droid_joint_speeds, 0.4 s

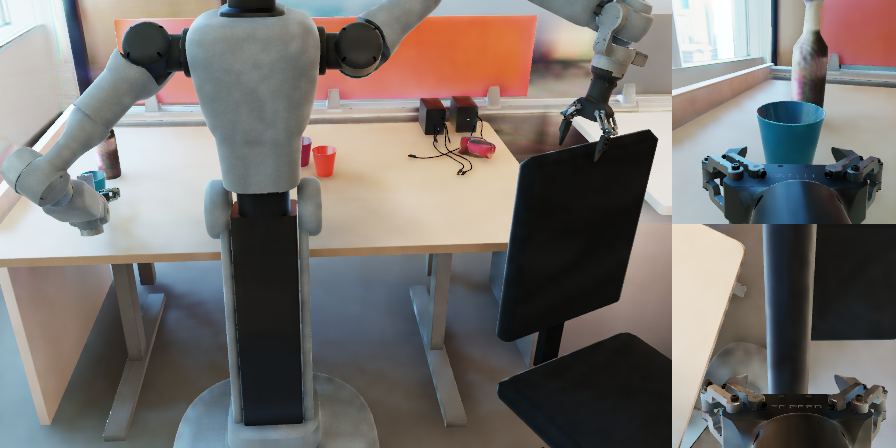R joints -98 -42 -73 76 131 -36 -75, -84 -707 325, -10 22 -97, -91 -41 0, 101. L joints 112 -52 -37 -92 -44 -25 -9, 381 518 38, 94 23 -24, 24 -97 0, 102. Camera -1460 -90 919, 87 -5 -48, -6 -100 0

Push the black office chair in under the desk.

[-0.13, 0.06, 0.04, 0.01, 0.11, 0.06, 0.00, 0.00, 0.21, -0.04, -0.06, -0.12, 0.02, -0.08, -0.01, 0.00]
